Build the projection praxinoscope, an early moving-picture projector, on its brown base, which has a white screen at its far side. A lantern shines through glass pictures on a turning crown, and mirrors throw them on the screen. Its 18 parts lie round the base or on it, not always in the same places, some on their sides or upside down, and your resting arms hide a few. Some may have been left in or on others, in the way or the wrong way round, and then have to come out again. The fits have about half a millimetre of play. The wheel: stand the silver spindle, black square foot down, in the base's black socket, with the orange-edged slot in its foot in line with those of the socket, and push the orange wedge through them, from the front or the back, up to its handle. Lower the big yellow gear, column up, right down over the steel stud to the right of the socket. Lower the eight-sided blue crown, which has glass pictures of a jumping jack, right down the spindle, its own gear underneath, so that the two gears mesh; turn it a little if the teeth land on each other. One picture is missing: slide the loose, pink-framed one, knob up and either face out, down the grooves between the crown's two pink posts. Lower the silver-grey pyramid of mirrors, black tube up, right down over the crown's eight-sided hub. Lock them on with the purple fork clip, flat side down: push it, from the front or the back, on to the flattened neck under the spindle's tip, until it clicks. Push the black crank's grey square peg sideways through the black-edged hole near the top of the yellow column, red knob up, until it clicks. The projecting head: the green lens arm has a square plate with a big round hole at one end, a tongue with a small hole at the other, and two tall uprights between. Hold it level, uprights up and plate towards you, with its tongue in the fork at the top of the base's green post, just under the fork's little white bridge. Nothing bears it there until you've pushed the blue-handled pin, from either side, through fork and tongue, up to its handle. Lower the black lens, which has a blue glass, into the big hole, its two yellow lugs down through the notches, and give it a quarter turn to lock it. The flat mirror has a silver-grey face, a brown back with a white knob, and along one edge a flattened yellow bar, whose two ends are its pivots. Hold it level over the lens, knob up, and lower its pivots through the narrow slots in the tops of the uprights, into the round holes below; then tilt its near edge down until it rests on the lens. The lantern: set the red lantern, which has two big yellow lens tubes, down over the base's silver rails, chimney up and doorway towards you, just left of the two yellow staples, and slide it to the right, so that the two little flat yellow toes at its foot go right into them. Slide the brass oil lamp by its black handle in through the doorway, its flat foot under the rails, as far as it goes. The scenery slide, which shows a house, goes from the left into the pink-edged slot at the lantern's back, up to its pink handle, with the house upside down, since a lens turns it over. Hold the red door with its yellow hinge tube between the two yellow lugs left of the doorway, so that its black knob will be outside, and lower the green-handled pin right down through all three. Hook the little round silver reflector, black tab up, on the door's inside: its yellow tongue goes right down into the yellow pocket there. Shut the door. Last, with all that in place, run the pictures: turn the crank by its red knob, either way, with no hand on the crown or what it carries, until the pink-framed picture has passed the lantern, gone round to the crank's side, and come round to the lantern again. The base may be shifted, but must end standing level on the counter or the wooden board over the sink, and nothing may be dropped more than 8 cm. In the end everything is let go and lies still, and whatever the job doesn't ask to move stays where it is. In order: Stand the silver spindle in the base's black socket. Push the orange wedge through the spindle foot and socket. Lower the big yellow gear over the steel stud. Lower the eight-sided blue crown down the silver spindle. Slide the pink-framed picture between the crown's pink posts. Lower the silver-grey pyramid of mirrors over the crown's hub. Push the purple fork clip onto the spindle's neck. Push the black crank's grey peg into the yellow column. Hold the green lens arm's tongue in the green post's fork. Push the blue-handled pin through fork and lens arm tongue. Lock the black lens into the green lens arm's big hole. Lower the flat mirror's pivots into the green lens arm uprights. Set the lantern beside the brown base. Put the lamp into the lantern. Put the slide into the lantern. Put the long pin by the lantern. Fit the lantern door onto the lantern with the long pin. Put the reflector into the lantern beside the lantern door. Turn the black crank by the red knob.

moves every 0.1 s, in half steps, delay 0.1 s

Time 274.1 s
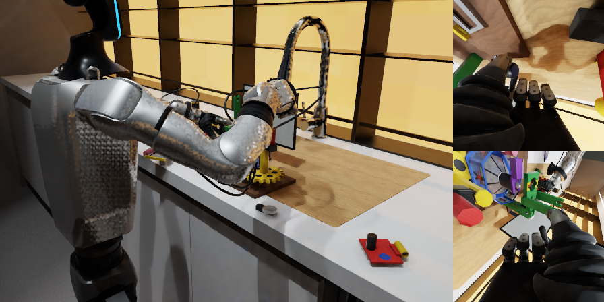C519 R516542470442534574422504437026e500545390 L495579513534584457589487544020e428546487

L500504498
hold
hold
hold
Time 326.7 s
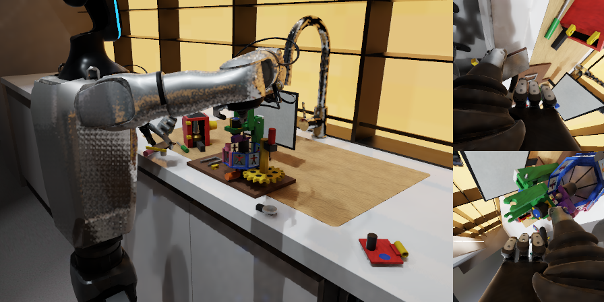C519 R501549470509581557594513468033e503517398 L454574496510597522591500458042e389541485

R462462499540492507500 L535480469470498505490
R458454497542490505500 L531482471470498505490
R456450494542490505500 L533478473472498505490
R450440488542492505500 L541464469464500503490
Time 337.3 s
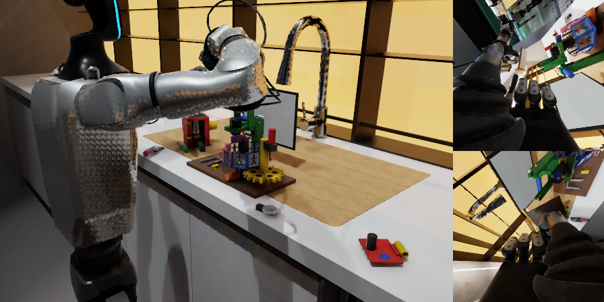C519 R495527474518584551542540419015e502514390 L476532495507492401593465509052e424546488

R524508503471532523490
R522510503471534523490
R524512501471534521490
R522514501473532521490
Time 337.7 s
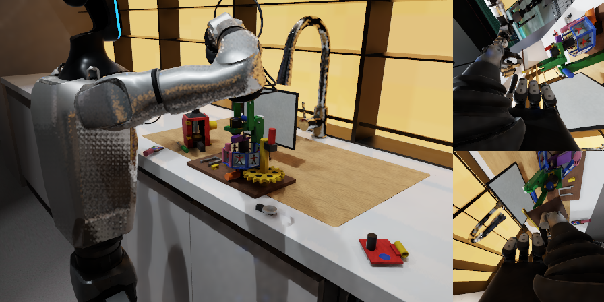C519 R497528474514594533522529407015e502512395 L476532495507492401593465509052e424546489

R524514499473532521490
R518510499480524515490
R518510497482520511490
R516514497482520511490
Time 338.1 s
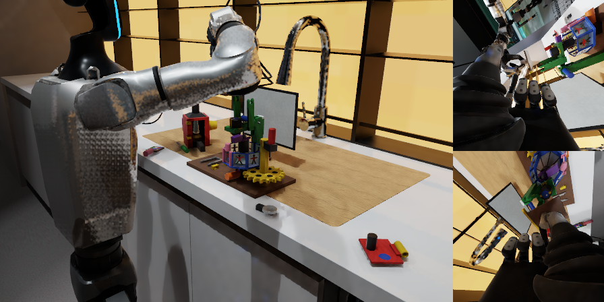C519 R499530474507598517504517402015e501511400 L476532495507492401593465509052e424546489

R516514499480522513490
R514508498488516508490
R512502498494508502490
R508500498
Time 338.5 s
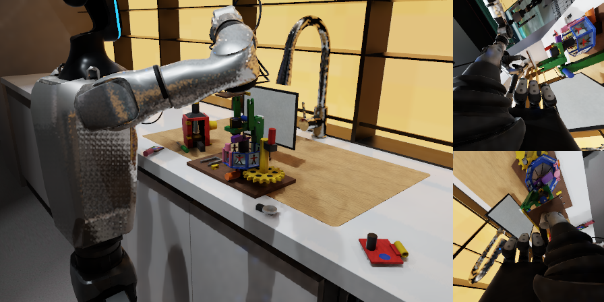C519 R500532474501600508495509401015e500510403 L476532495507492401593465509052e424546489

R508500498
R506500498
R506500498
R506500498
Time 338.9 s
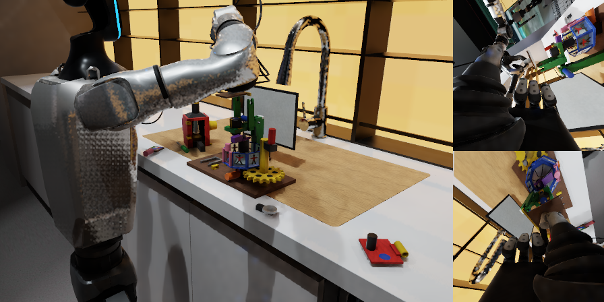C519 R500532474501600508494508400015e500510403 L476532495507492401593465509052e424546489

R506500500
hold
hold
hold
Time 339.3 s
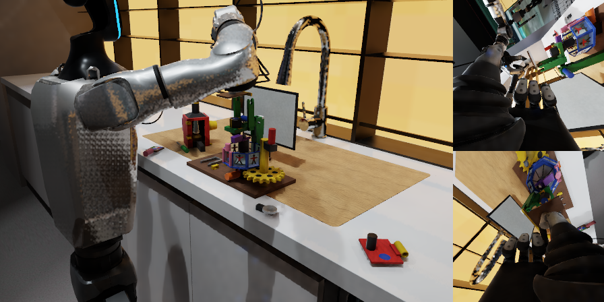C519 R501532474501600507494508400015e500510403 L476532495507492401593465509052e424546489

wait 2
R500502500
R500504500
R500504500
R500504500500502498490
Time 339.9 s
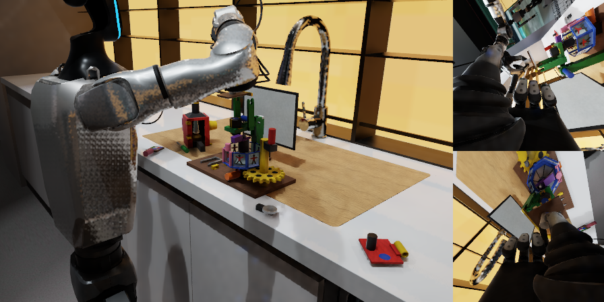C519 R501533474502600507494508400015e500510403 L476532495507492401593465509052e424546489

R502506500
R502506500
R500506500
R500506500
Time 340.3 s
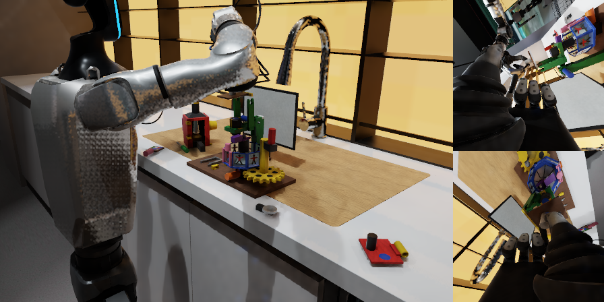C519 R501533474503600507493508401015e500510403 L476532495507492401593465509052e424546489

R502508500
R502510500
R502510500
R500512500
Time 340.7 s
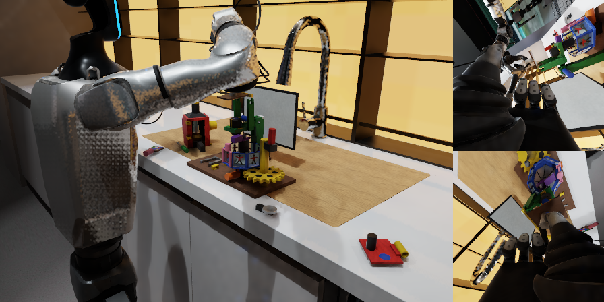C519 R501534474503600508493508401015e500510403 L476532495507492401593465509052e424546489

R500516500
R502518500
R502520500
R502518500
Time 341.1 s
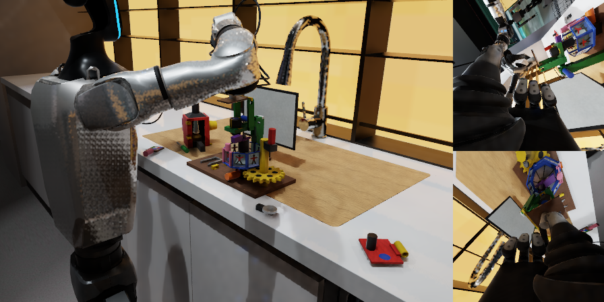C519 R501536474503600507493508401015e501511403 L476532495507492401593465509052e424546489

R500514500
R500512500
R500508500
R500506500
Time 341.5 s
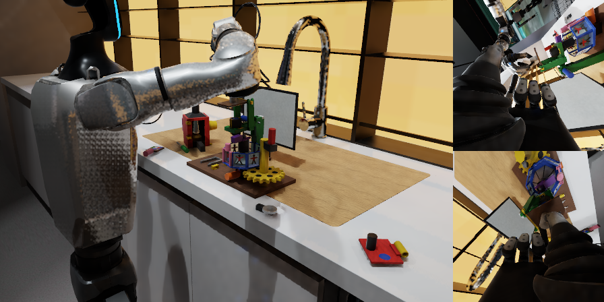C519 R501538474503600507493508401015e501512403 L476532495507492401593465509052e424546489

R500504500
R500504500
R500504500
R500504498
R500504498
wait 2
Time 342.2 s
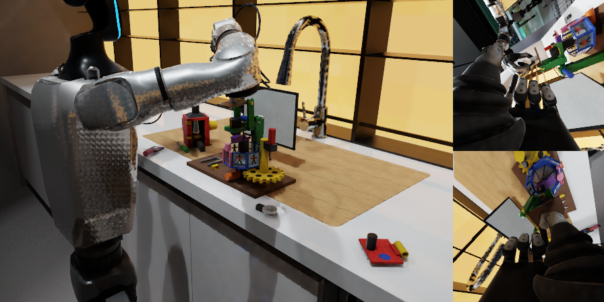C519 R501538474503600508493508401015e501512402 L476532495507492401593465509052e424546489

R500500500
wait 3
R498504498510500490490
R496508498517500479490
R496510498523498469490
R496512498525498467490
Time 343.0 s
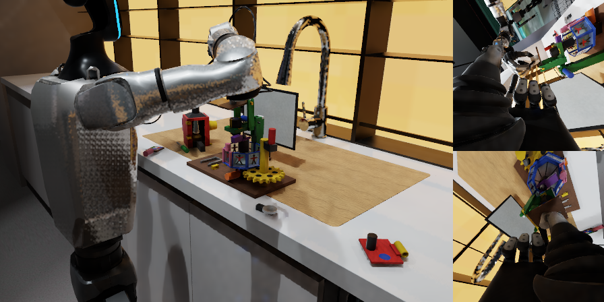C519 R501539474510598514494515401015e502513400 L476532495507492401593465509052e424546489

R496512498525498467490
R496512498525500469490
R496512498525500469490
R498512498525498469490
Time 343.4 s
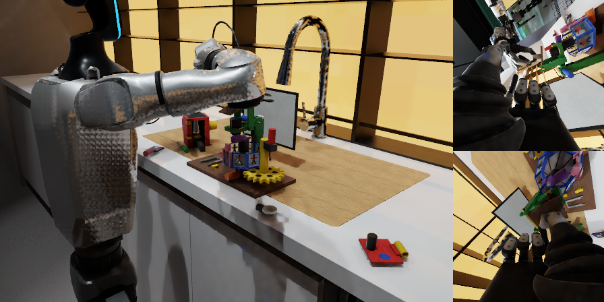C519 R501540474528592528498530405015e503516397 L476532495507492401593465509052e424546489

R498512500525498469490
R498512500525498469490
R498512500525498469490
R498514500525498469490
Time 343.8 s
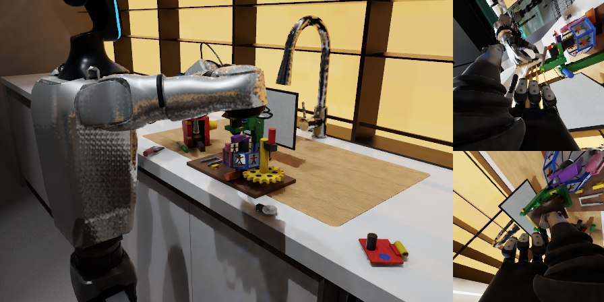C519 R501543474545578543506546411015e503520397 L476532495507492401593465509052e424546489

R496508500515498479490
R496504498508498490490
R498502498
hold
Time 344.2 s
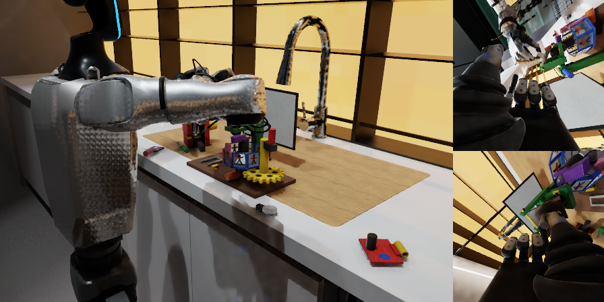C519 R501544474551571548511551414015e503523397 L476532495507492401593465509052e424546489

hold
hold
R500500500500500498516
R500500500500500500516
R500496498500500500509
